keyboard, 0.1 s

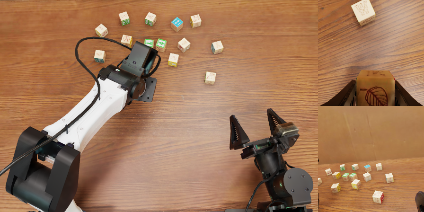R 225 696 219, -26 0 96, 94 20 26, 97. L -50 806 344, 9 92 37, 97 0 -24, 30. Camera 909, 0 94 33, 100 0 0

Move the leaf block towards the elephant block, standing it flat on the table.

L> d18 f3 s8 k1 q2 x11
